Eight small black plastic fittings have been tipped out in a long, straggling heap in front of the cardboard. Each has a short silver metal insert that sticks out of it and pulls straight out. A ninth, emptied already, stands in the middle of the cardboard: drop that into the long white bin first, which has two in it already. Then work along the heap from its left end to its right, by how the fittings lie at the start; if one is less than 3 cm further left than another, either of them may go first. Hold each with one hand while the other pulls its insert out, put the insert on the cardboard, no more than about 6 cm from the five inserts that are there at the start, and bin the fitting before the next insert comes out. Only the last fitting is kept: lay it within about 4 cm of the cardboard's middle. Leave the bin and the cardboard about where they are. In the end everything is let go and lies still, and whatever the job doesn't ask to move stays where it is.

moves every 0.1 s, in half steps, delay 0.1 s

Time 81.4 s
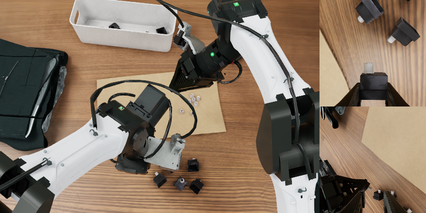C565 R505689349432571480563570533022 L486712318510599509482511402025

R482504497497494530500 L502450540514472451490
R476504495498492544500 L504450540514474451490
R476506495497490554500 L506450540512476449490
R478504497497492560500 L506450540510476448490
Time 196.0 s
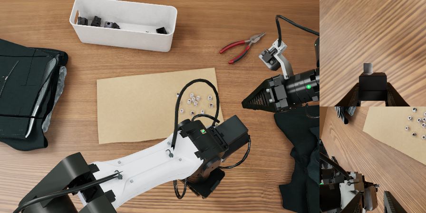C565 R541680334419559500555575537022 L514712306510599505572496431026

R435508519494490506500 L456446542522532461490
R423512526490488510500 L458450540526534461490
R421514534489486513500 L460452538528536461490
R420516536487484517500 L460456536528536463490
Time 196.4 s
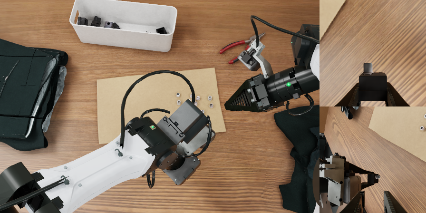C565 R531682335419558492551577538022 L508707313529595514564492424026

R419514534487484519500 L460458536530536463490
R417514530487484521500 L462460534532536462490
R417514528489484523500 L463460532534536462490
R417516524493486522500 L465462532534534462490
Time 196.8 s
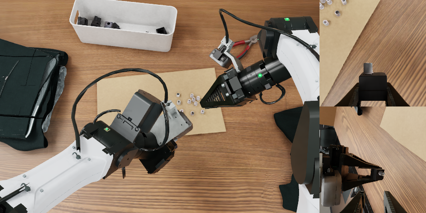C565 R517685337417550476541585534022 L500704323551582526552494415026

R421518520497488520500 L467464528534532464490
R441512517499492516500 L479466513525528475490
R449510516501496514500 L484466507521524479490
R455512516500498510500 L488462511521522481490
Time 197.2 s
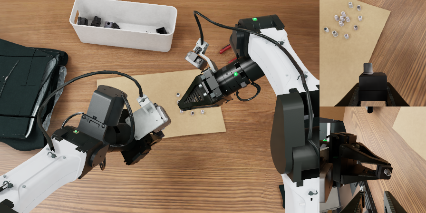C565 R508687337416544470534588534022 L495703328564571529543498410026

R457514514498498510500 L485466515519516483490
R458516510496500508500 L486470511517514485490
R469516513498502506500 L492474504514512489490
R474512511496502506500 L492478502510510492490
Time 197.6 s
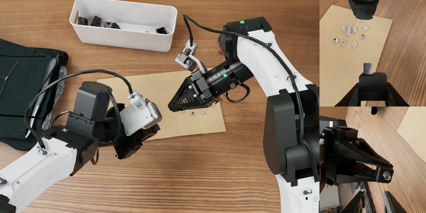C565 R503688338415543469531588536022 L493701331569565531540501408026

R478514505492502504500 L490480504508508494490
R478516503494502504500 L488480509508508494490
R476518501494502504500 L488480511508508494490
R478518497492502504500 L489480513506506496490
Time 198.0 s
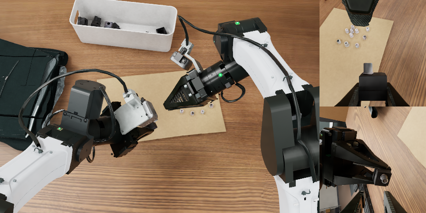C565 R500689338415543470531588536022 L491700332571563531538502408026

R480512497492500504500 L493482512506506496490
R486506499494500504500 L497480512506506496490
R488506501 L501476512508506496490
R490506504 L503474512508504496490
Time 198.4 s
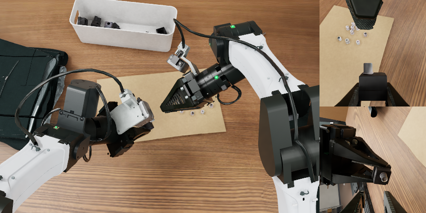C565 R499690338415542469531588535022 L489701332571564530538501407026

R490506502 L503474512508504496490
R490506502 L503474512508504494490
R492508502 L503476512508504496490
R494508502 L502482508506502496490
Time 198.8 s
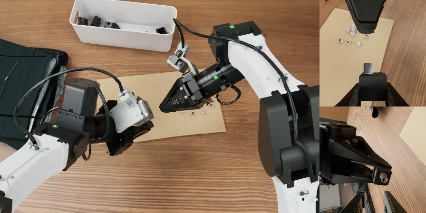C565 R499689338414541469530589534022 L489699333572562530537502407026

R496510504 L502488504
R498506504 L500492502
R500502502 L500494502
R500498502 L500494502
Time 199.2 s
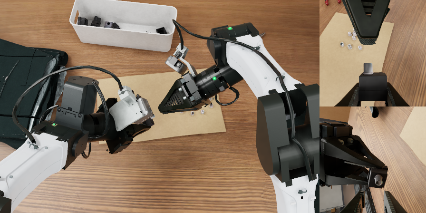C565 R498691338414540468530590533022 L490698333573561530536503407025

L500494502
L500494502
L500496500
L500496500
L498496500
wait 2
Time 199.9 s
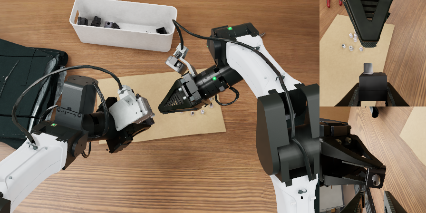C565 R498691338414540468530590533022 L490697334573560531536504407025

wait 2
R492502500
R486506499
R482506495
R486506491
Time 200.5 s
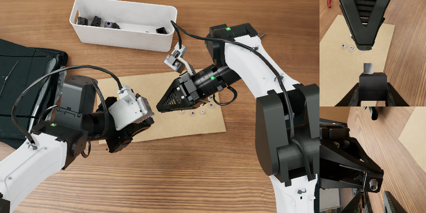C565 R497691339414541469529589536022 L490697334573560531536504407025

R487508487492502498500
R489510486492502498500
R489510480490502498500
R491506480492502498500
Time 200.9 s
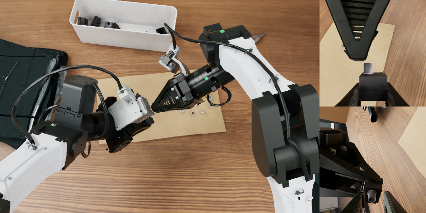C565 R494693339414541470529588537022 L490697334573560531536504407025

R497502482492502498500
R501496484492502498500
R503492486
R503492486
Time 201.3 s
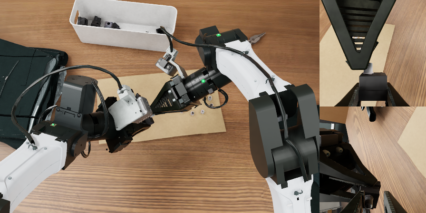C565 R493694339414541469530589535022 L490697334573560531536504407026

R503492486
R503490488
R502488494
R500490496
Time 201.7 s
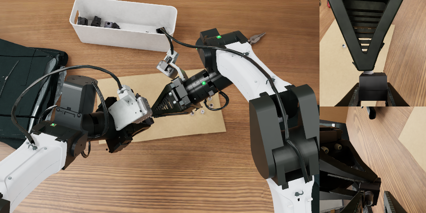C565 R493694337414541469530589533022 L490697334573561531536504407026

R500496498
R502500498
hold
hold
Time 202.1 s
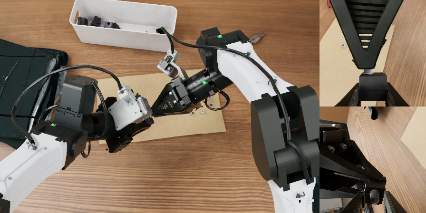C565 R493693337414540469530589533022 L490697334573561531536504407026

R500502502502500500477
R500502500500500500477
R500500500500500500494
R500500500500500500494
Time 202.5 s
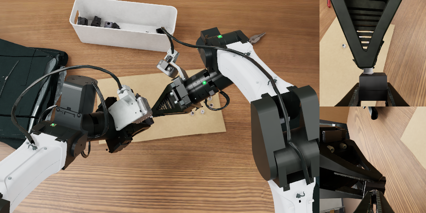C565 R493693337414540469530589533007 L490697334573561531536504407026

R500500500500500500494
R504498502
R510496504
R516494507
R521490511
R527488517 L495506514498496504490
R533488524508498502494 L487510527494492508490
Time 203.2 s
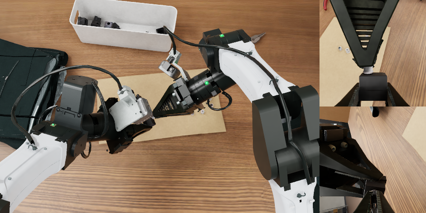C565 R495692336414540468530590530007 L490697333575559529535502406026

R540498534510498496494 L492512540486484511490
R546512544514498491494 L506508550480480511490
R552532552511502475494 L512512551472472511490
R555542554508502462494 L516514549467466514490
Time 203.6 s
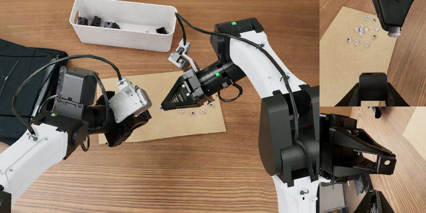C565 R501688339415542470533589532007 L488698339567567531544497410026

R555544556506504450494 L520518545467462514490
R557548555503508444494 L520520547467458514490
R561554555501512438494 L520524545467456516490
R563558555499516436494 L518526545469454515490
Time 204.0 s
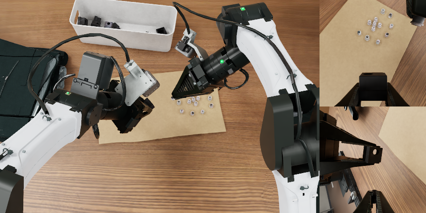C565 R507689347426562474552577537007 L490700344555578530561487422026

R565562557501518436494 L518530545473452515490
R565562557501518436494 L518532543473450515490
R563564557501520436494 L516536541475448517490
R561566557503520436494 L516540539477446517490
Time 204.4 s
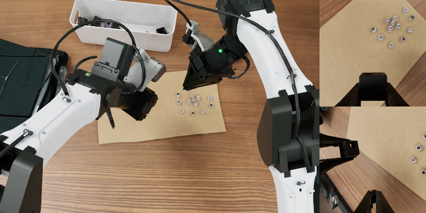C565 R513693353441579481571562534007 L492703349542586529576484437026

R561568555505520436494 L514542535481446517490
R556568551507520436494 L511546532483446517490
R552570548509520438494 L511550526485452515490
R552572548511522437494 L509552522489456515490
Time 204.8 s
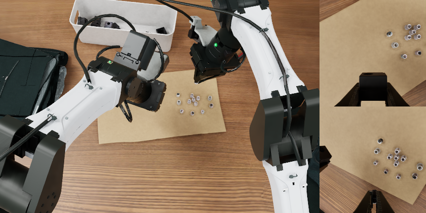C565 R520699360464592488588539529007 L493707354528592528590485459026

R550576548513522439494 L507556516492468510490
R548578546513520441494 L506556510494478508490
R542580534510518451494 L508558508496486504490
R537582524504514464494 L510558504498492502490
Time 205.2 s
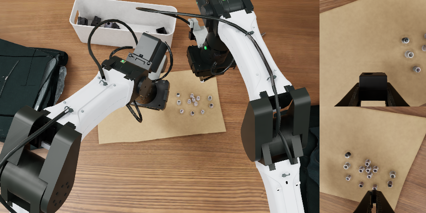C565 R524707366488599498597512522007 L493714356519594529596489475026

R533574511499510472494 L508554498
R528572503495506478494 L503556488492500506490
R522572499495504482494 L501558482490500506490
R518570497495504486494 L501556484492500506490
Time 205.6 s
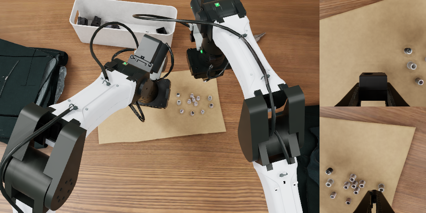C565 R526713368495600501598505519007 L494717358519593531596488476026

R516564495493502488494 L503552484492500506490
R514548497495502488494 L501548482492500506490
R514544501497502488494 L503546482492500506490
R514550499495502488494 L503544482492500504490
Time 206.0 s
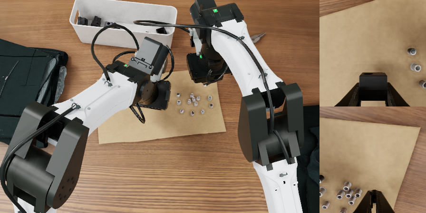C565 R526717368495600500598505519007 L494718358519593531596488476026

R514552497495502488494 L503542484492500504490
R514550497496502490494 L501542482490500504490
R516548495493502488494 L501540482490500506490
R514540497495502488494 L501534484492502504490
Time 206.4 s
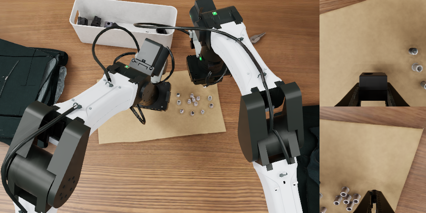C565 R527719368495600500598504519007 L494720357519593530597488477026

R514538499496502490494 L502520490
R514538499496502490494 L500508496
R514538497496500490494
R512532499498500490494
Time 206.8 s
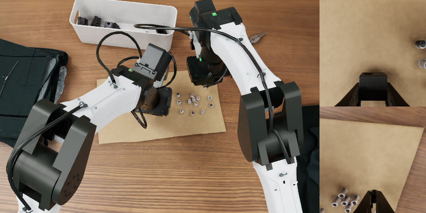C565 R527721368497600499598503518007 L494723356517595528597489476026

R508520500498500492494
R504510500
hold
hold
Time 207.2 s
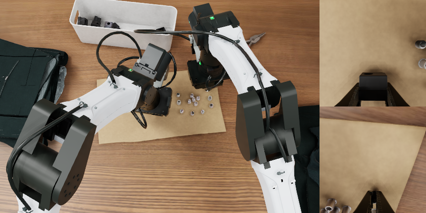C565 R528724367501600498598500518007 L494723356517595528597489477026

hold
hold
R498498502502500502514 L500498500500500500518
R498498502502500502512 L500498502500500500518
R500498500500500502508 L500498502500500500515
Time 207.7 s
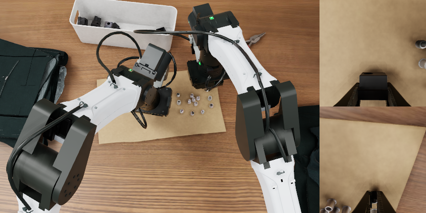C565 R528724367501600498598500518013 L494723356517595528597489477034

hold
hold
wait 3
R500484500 L500484502
R500470500 L502468502
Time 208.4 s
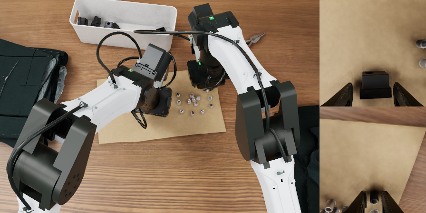C565 R528724367501600498598500518018 L494724355517595527597490477042

R500446502 L504442508
R498422510 L509416516508500496500
R504414510508500502500 L503400514512500493500
R512418501508500502500 L494386508514500493500
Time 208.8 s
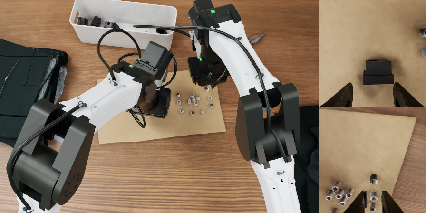C565 R528716367501600497598500518018 L493721352513597521597492477042

R527426483 L482382499516500491500
R539412480510500504500 L474386493518500491500
R545412476510500504500 L465408490514500491500
R541426484510498504500 L459440480508500496500
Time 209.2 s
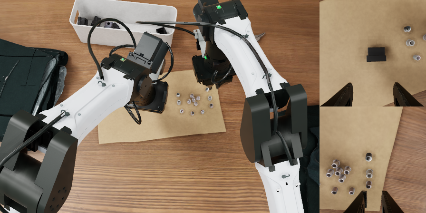C565 R532711362502600494598499518018 L491709351516595525597490477042

R531448483506498502500 L465464480
R523464483 L471470479
R517468487504496502500 L477468487
R518464491506496502500 L479464489506500496500
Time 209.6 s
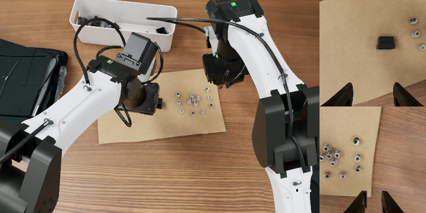C565 R536707360501600495599500517018 L486706349515595526597491477042

R518460493508498502500 L479466489506500496500
R520458491508498502500 L479468487506500496500
R520458491508498502500 L479468487506500496500
R518462493508498502500 L481468489504500496500
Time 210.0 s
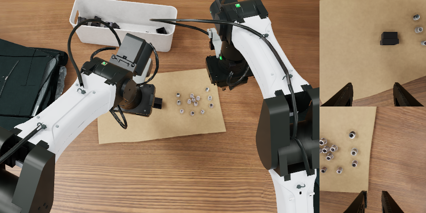C565 R538705358501600495598500518018 L484705347515595526597491477042

R514464495508498502500 L486470493506500496500
R510468498508498502500 L490472494506502496500
R508468500506498502500 L492474496506502496500
R508468500506498502500 L494474498506500496500
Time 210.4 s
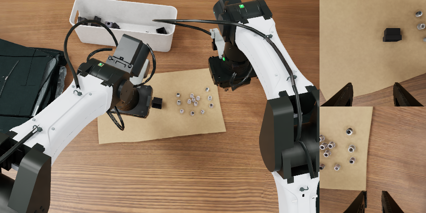C565 R539705357501600495598500518018 L483704346514596526597492477042

R508468500506498502500 L494474498506500494500
R506470500506498502500 L494474498506500494500
R504480498 L496476498504500496500
R502496496 L500486500
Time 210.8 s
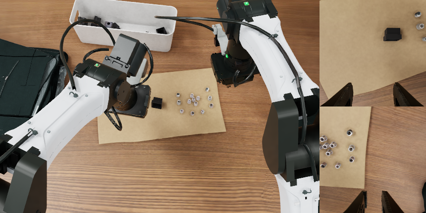C565 R540700358500600500598500519018 L482701346516595528597491477042

R500506494
R500508496
R500506498
R500504500
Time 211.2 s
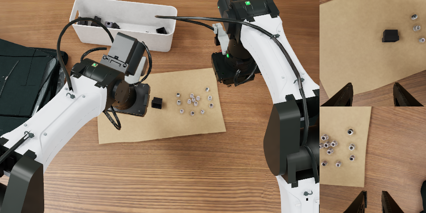C565 R540700358500600499598500519018 L482701346516595528597490477042

R500504500
R500504500
R498504502
R498504500
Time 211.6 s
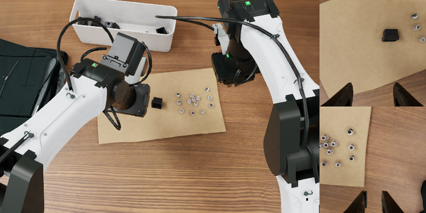C565 R540700358500600499598500519018 L482701346516595528597490477042

R500504500
hold
hold
hold
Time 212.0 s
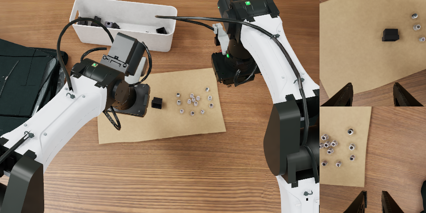C565 R540700358500600499598500519018 L482701346516595528597490477042

hold
hold
hold
hold
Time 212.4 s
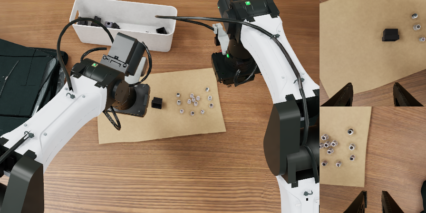C565 R540700358500600499598500519018 L482701346516595528597490477042

done
